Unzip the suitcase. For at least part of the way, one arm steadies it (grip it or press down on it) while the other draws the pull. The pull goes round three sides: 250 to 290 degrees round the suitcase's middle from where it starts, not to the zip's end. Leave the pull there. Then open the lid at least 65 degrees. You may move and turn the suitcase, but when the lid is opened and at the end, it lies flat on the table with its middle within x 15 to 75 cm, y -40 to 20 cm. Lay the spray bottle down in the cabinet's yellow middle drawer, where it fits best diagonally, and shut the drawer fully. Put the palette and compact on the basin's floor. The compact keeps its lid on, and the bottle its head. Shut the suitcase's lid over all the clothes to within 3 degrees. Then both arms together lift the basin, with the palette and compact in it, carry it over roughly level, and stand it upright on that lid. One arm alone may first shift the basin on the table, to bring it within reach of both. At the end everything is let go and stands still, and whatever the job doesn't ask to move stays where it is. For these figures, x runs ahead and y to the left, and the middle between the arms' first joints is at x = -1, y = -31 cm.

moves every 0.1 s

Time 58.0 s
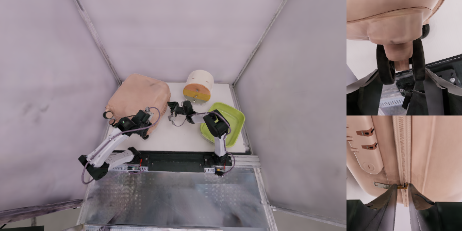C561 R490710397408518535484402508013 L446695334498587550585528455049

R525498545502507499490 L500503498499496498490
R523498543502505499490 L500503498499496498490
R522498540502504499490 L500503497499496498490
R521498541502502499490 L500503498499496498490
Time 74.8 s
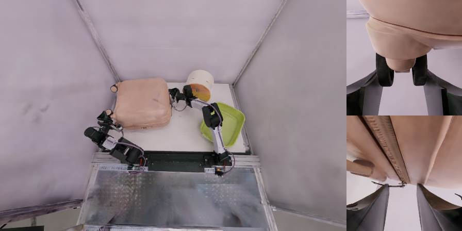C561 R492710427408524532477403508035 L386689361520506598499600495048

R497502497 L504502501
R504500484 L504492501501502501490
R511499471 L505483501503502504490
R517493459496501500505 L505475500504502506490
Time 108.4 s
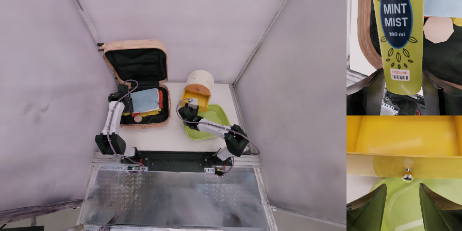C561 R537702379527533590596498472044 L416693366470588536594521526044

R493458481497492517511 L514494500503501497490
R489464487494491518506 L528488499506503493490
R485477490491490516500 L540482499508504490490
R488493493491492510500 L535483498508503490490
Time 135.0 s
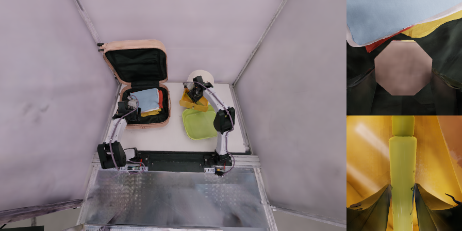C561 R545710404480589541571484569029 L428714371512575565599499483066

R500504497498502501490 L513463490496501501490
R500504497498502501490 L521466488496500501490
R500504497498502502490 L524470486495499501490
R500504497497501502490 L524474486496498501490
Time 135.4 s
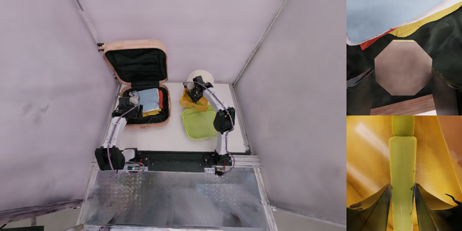C561 R545710404480589541571484569029 L435703370515576564598498479066

R500504497498502501490 L515481489496497501490
R500504497498502501490 L510485491497496502490
R500504497498502501490 L509486492497496502490
R500504497498502501490 L510485494498496502490
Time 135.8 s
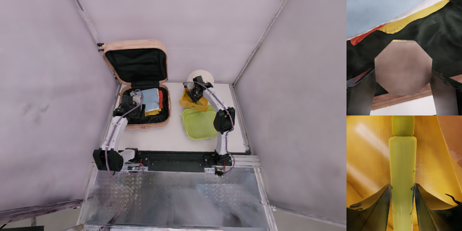C561 R545710404480589541571484569029 L440699367515577562598497480066

R500504497498502501490 L510485495499497502490
R500504497498501501490 L507487496500497502490
R500504497 L505489496499497503490
R500504497 L504489497500497503490
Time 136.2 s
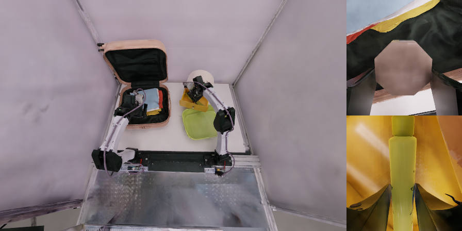C561 R545710404480589541571484569029 L443696366515578561598497480066

R500504497 L504488498500497502490
R500504497 L504488499500497502490
R500504497 L502490498500498502490
R500504497 L501492499500498503490
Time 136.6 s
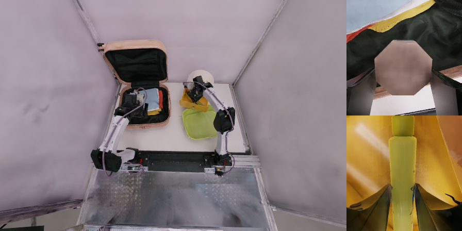C561 R545710404480589541571484569029 L445694366515577562598497481066

R500504497 L499495500500498503490
R500504497 L498495500500498503490
R500504497 L498495501
R500504497 L498495501
R500504497 L498495501
R500504497 L498495501
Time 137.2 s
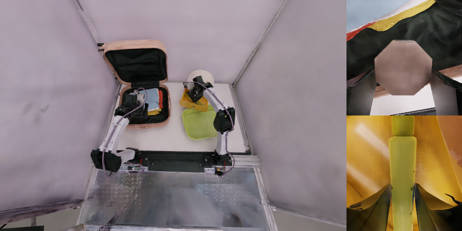C561 R545710404480589541571484568029 L445694365514578561598497481066

R500504497 L499495501
R500504497 L499495501
R500504497 L499498501
R501504497
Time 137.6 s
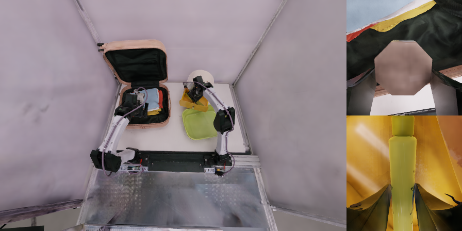C561 R545710404480589541571484568029 L445693365513577562598498482066

R500504497
R500504497
R500503498498501501514
R499502499498501501514
R499502499498501501514
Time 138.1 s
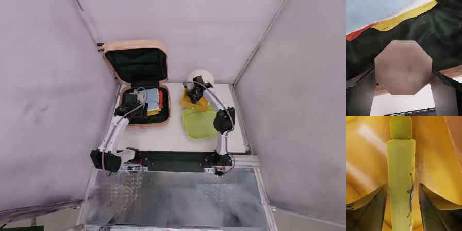C561 R544710404478589541572486568040 L445693365512577562598499482066

hold
R501482496
R500462492500502499500
R502449487505507500490
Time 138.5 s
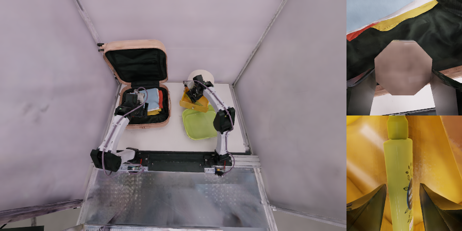C561 R544706404479588541573487567041 L445693365512578562598499482066

R503444483511513502490
R505453474513517503484
R505454473516519505491
R498457476520519507487
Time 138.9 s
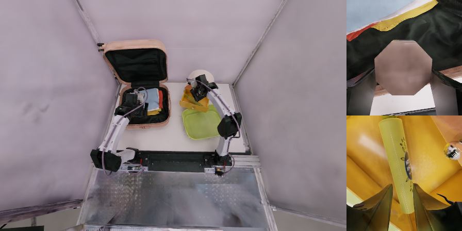C561 R547696397485584551584483552024 L445693366512578562598499482066

R495463480522519509493
R493473479521520510490
R492478479521521512494
R491479479522521513493
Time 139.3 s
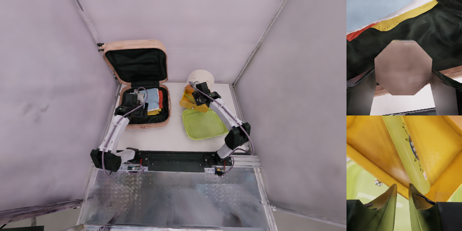C561 R546693387490575565593484533012 L445693366512578562598499482066

R491479479522521514500
R492480480523522515495
R493482482524522515500
R495491487524523513493
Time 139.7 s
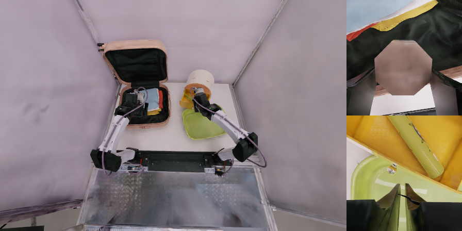C561 R544694378496563578599491513002 L445693366512578562598499482066

R497498491524523511500
R500510503524523508500
R504518511524522505500
R505512515521519504500
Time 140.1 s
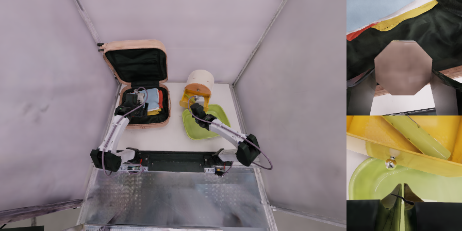C561 R544703375509550586600494493000 L445693366512578562598499482066

R506503526518515503500
R505495534515510503500
R508490540512507502500
R512491542508504500500
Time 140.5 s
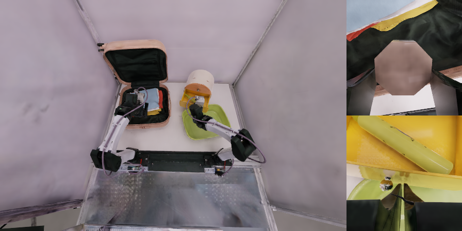C561 R546707384516541590598499482000 L445693366512578562598499482066

R513489544506502499500
R509485548505499499500
R501480538506497500500
R500479539506496500500
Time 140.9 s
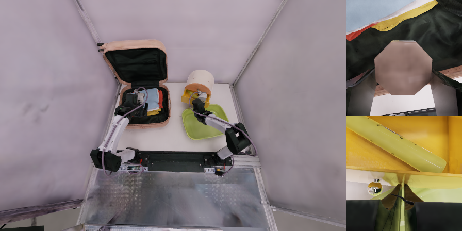C561 R552709394520541589598499478000 L445693366512578562598499482066

R499480537505495499500
R499481535505495499500
R500481534505496499500
R498482529505496499500
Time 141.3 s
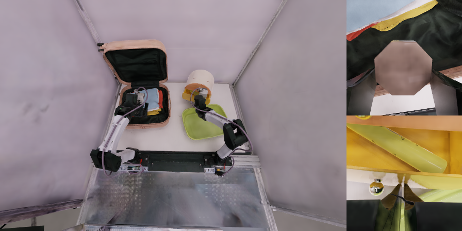C561 R554709403520541589598499479000 L445693366512578562598499482066

R497481528505496499500
R497482525505496499500
R497482522504496499500
R497482520504497499500
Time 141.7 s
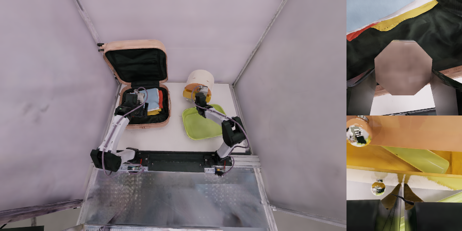C561 R555708408519541589598500479000 L445693366512578562598499482066

R496482518504497498500
R497483517504497498500
R497485516504497498500
R498485517504497498500
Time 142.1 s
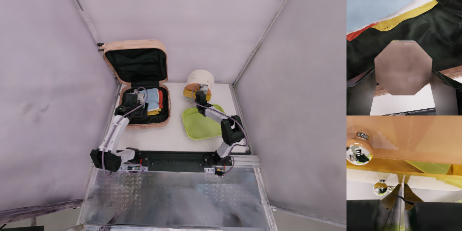C561 R556708411519541590598500480000 L445693366512578562598499482066

R497484515504497498500
R496483512504497498500
R496482510504497498500
R495482509504497498500
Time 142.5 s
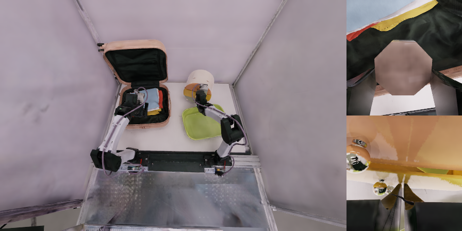C561 R556708412518541589598500480000 L445693366512578562598499482066

R495483509504498498500
R496483509504498498500
R496483509504498498500
R496483509504498498500
R496483509504498498500
R496484509504498498500
R496486507504498499500
R498491504502499499500
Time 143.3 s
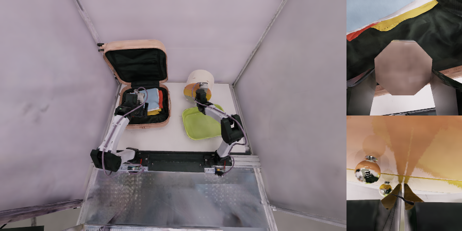C561 R555705414518538591598500481000 L445693366512578562598499482066

R498495502
R498495502
R498495502
R498495502
R498495502
R498495502
R498495502
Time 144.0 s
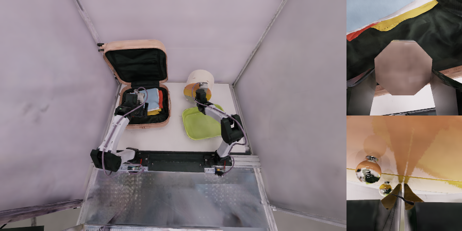C561 R555705414518539591598499481000 L445693366512578562598499482066

R498495502
R498496501
R499497501
R500498501
hold
R500498501
R496496489 L515498500499504500490
